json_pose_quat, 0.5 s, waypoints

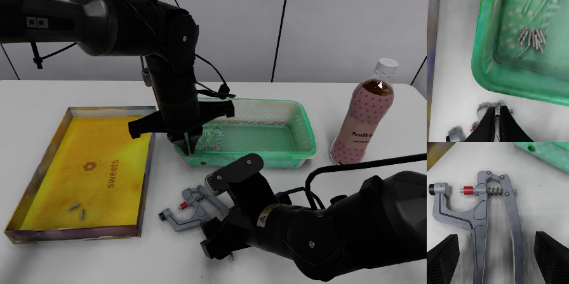R 271 -20 41, 56 41 -72, 59 -81 0, 67. L 378 44 95, 15 -8 -99, 22 -97 11, 3. Camera 15 2 445, 73 0 -68, 1 -100 1
{"right": {"position": [0.271, -0.020, 0.041], "rotation": [0.118, -0.882, -0.284, -0.357], "gripper": 0.067}, "left": {"position": [0.378, 0.044, 0.095], "rotation": [0.048, 0.990, 0.116, 0.071], "gripper": 0.003}}

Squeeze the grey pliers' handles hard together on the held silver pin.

{"right": {"position": [0.267, -0.023, 0.038], "rotation": [0.112, -0.887, -0.272, -0.357], "gripper": 0.003}, "left": {"position": [0.435, 0.018, 0.091], "rotation": [0.072, 0.990, 0.035, 0.113], "gripper": 0.000}}
